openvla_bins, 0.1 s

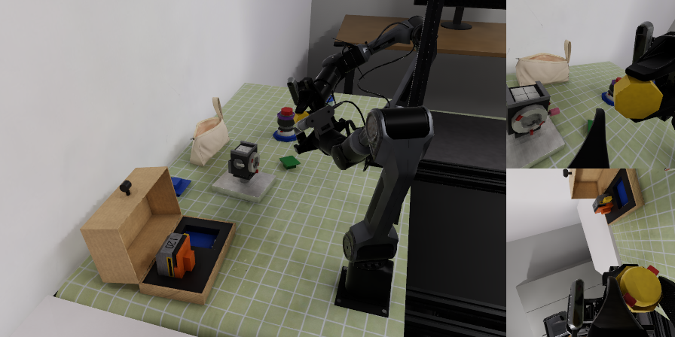R 133 -139 1219, -50 68 -54, 35 72 59, 40. L 143 -114 1193, -37 -44 82, 86 -50 12, 60. Camera 745, 0 -86 -52

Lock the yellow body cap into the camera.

128 128 128 128 128 128 0 127 126 130 128 128 128 151
